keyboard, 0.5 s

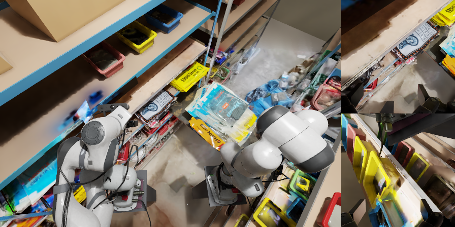R 580 1051 138, -8 65 -75, 9 76 65, 88. L -234 761 345, -1 87 49, 100 -3 6, 88. Camera 1198, -1 89 46, 100 1 0

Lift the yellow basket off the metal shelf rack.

R> a19 f20 s39 k2 q5 j15
